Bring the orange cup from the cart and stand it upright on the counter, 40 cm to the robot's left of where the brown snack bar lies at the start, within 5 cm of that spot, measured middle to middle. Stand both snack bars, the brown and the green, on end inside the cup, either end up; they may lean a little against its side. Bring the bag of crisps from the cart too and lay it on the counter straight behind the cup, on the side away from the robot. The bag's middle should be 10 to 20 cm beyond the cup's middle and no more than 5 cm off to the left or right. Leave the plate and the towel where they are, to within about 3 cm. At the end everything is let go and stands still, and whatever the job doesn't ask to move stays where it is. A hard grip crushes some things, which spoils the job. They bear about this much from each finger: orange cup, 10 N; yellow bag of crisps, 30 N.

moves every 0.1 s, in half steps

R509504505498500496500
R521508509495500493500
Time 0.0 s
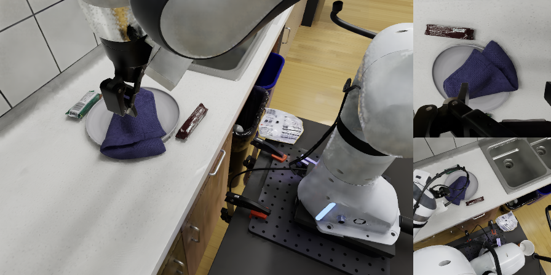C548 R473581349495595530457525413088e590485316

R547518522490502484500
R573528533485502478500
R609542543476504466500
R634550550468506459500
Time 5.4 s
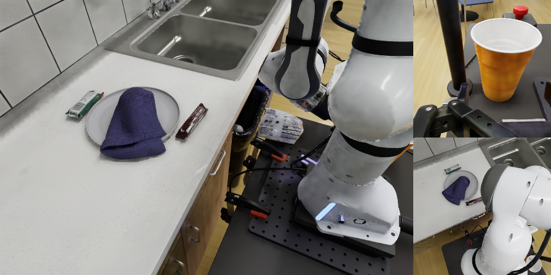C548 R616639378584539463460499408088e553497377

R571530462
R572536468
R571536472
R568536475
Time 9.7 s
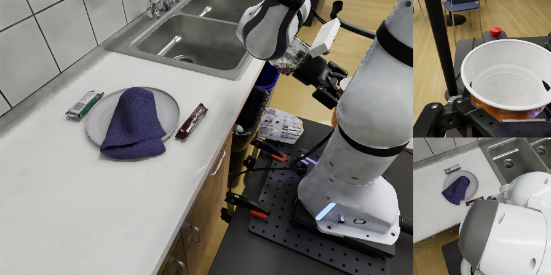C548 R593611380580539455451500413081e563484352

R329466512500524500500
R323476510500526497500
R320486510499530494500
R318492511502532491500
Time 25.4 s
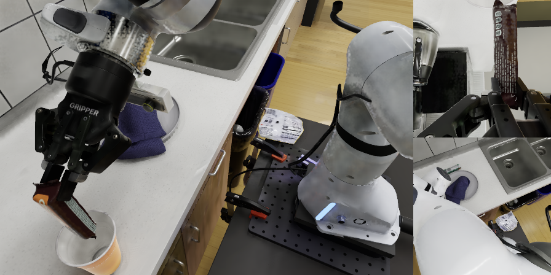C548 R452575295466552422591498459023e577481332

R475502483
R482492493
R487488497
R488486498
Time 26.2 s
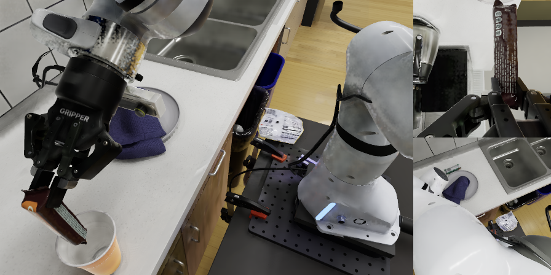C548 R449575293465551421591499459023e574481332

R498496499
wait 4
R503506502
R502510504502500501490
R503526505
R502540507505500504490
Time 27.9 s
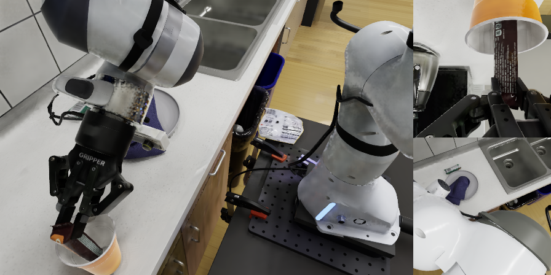C548 R449597292466556424591501459023e559482332

R493552492
R492546494
R492534494
R492524497
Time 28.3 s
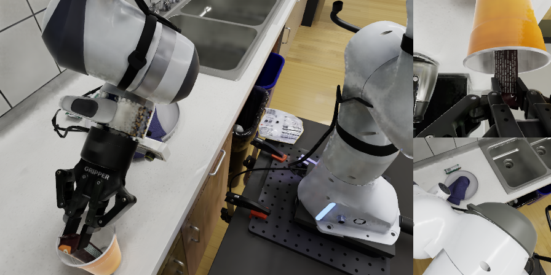C548 R449604291466557425591501460023e554483332

R492514497
R494506498
R494500498
R497498498
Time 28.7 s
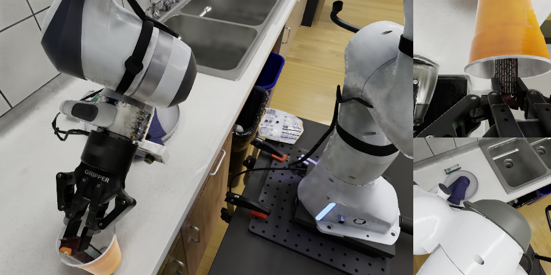C548 R448606291466557425591501460023e552483332

R497498498
hold
hold
hold
R499500502501500498519
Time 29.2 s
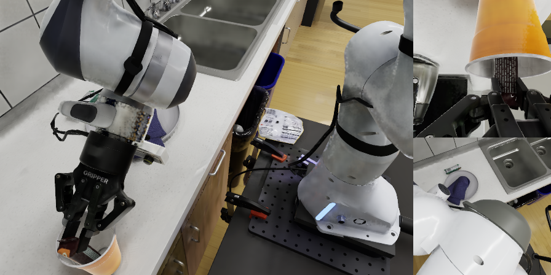C548 R448605290466557425591502460023e552483332

R500500503501500498519
R500500503501500498519
R502500501501500498512
R505496507
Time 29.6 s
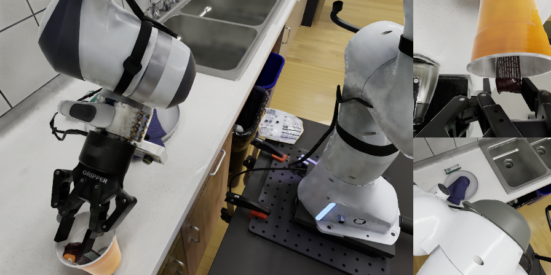C548 R448605291466557425591502459042e552483332

R508492512
R513480528
R519470543
R515458574509498495500
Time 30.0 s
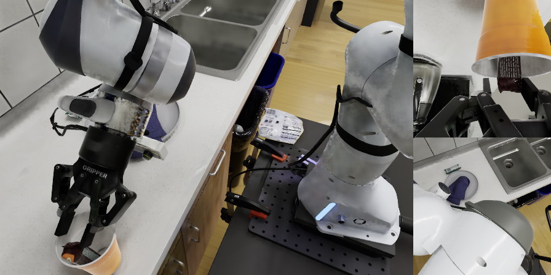C548 R447604294465558427591503459042e554483332

R516448595516498492500
R501444618528498487500
R485446631538500482500
R460456650551500477500
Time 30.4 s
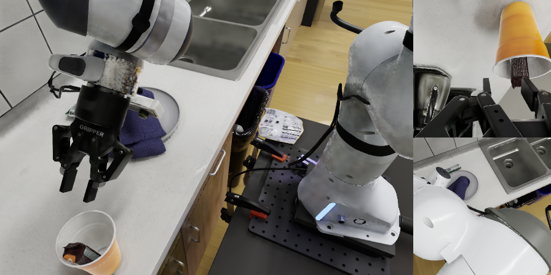C548 R446598311470571436592504461042e559482334

R442468663561500472500
R428486668565502470512
R421504670565502470512
R415528670566502468509
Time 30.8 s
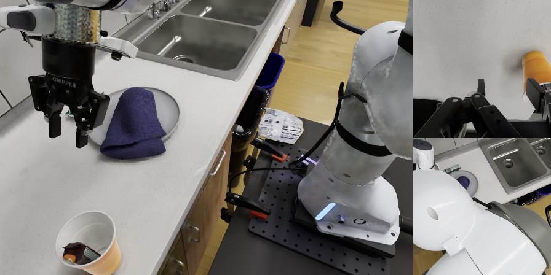C548 R436593335479591464593507463053e555483335

R413548673565502467500
R414560675563502466500
R416566676560502463500
R418568680561504462500
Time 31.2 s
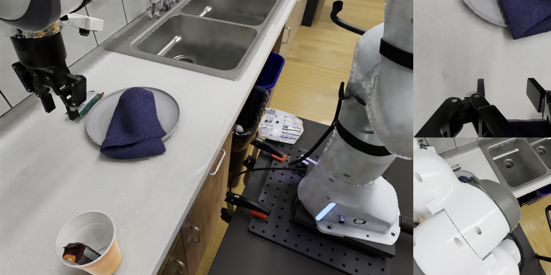C548 R425598356490599492594507465054e541487339

R417566684563504463500
R418564677563504466500
R419564668563504466500
R431570647555504470500
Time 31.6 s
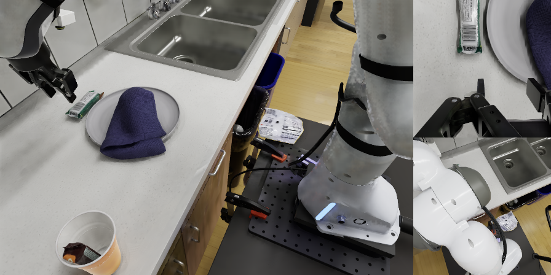C548 R412608383505597525595503468054e520501342

R439574631550504473500
R456570600539506480500
R472564577531506484500
R487546551523506487500
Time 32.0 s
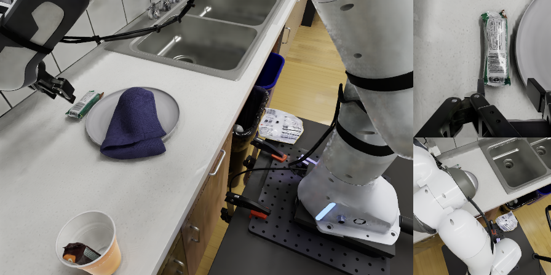C548 R405619395512591539595502468054e507515343

R500530536516506490500
R507510526512506492500
R513498523511506493500
R515492522511504493500
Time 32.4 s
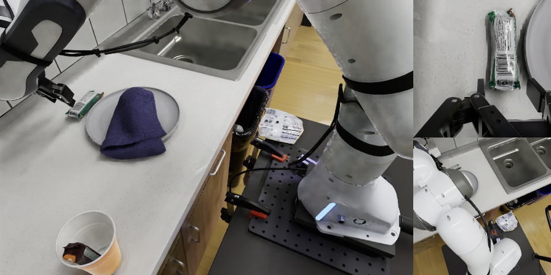C548 R403623396512591541595502468054e504519344

R518492519511504493500
R519494521509504492500
R521496519509506492500
R518496517508504493500
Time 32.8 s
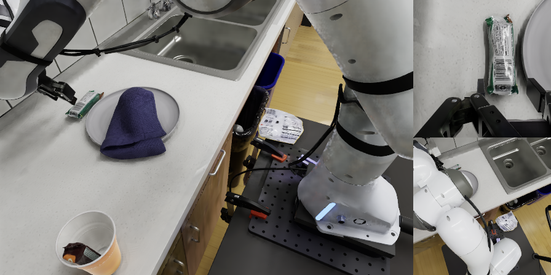C548 R404622397514590542594501467054e504519343

R510500510505504497500
R503502505
hold
hold
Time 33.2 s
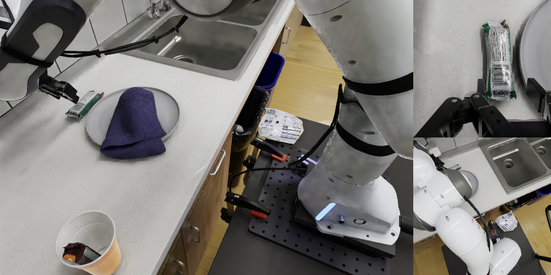C548 R405622399516588544594500466054e504520343

hold
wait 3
R501506498
R500512500
R499532502
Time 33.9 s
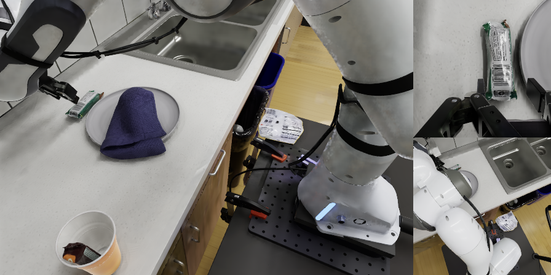C548 R405623399516588544594500466054e503521343

R496548502
R495562506
R491568511
R490564515
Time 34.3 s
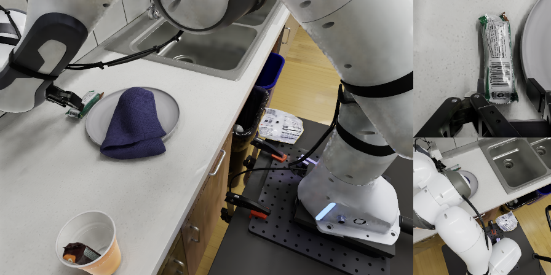C548 R406630399519588544594498465054e501524343

R491558521
R491542521499496504500
R489528520498496506500
R489516514498498506492
